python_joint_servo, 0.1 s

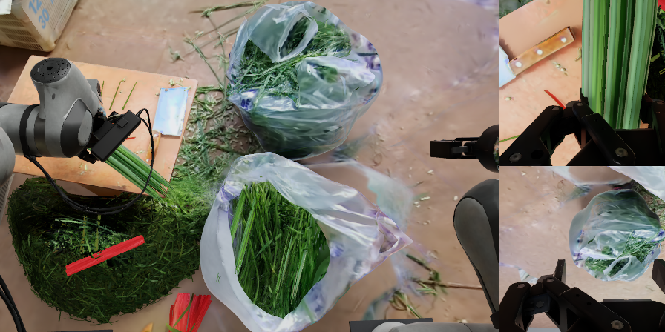R joints -3 -63 -7 -160 -2 126 -7, 351 -433 791, 48 2 -88, -2 100 1, 88. L joints -35 9 25 -136 -6 143 -57, 500 298 511, 0 0 -100, -79 61 1, 50. Camera 38 -48 1460, 39 -1 -92, -3 -100 -1
right.servo_j([-0.056, -1.096, -0.114, -2.798, -0.031, 2.193, -0.120])
right.gripper.move(0.088)
left.servo_j([-0.614, 0.148, 0.429, -2.370, -0.106, 2.501, -0.995])
left.gripper.move(0.050)

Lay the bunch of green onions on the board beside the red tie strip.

left.servo_j([-0.537, 0.218, 0.476, -2.273, -0.161, 2.458, -1.020])
left.gripper.move(0.027)
